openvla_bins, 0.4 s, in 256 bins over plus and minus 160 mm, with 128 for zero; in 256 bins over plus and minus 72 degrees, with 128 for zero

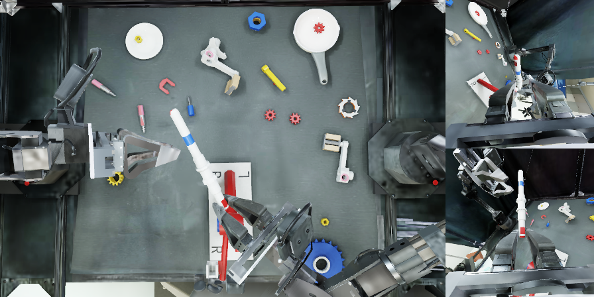R -1 94 528, -73 -62 28, 66 -56 49, 14. L -80 4 461, 92 -6 39, 39 18 -90, 30. Camera 832, -1 -6 -100

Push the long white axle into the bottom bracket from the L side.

128 128 128 128 128 128 0 125 128 127 128 128 128 124
